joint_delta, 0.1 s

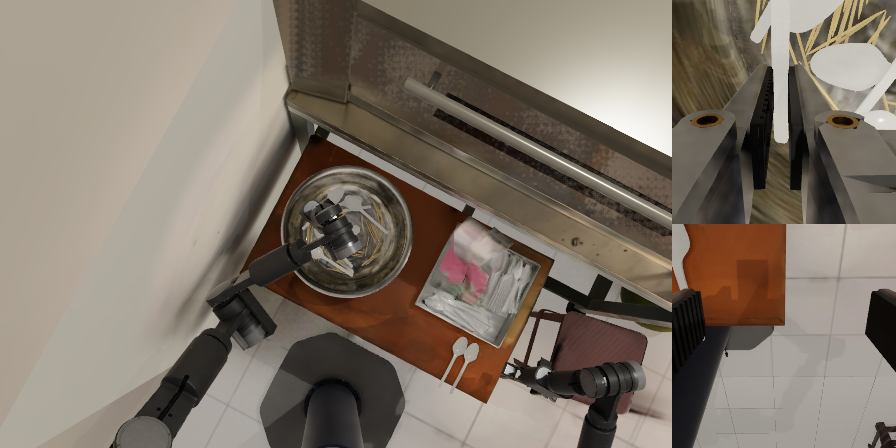R joints -45 71 64 -91 46 134 36, 422 -289 128, -21 0 -98, -1 -100 0, 72. L joints -127 -90 122 -85 -13 121 -17, 545 345 78, -1 14 -99, -28 -95 -14, 7. Camera 453 240 1517, 8 3 -100, 46 -89 1

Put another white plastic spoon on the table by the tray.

R500500500500500500500502 L497500494494496505500498
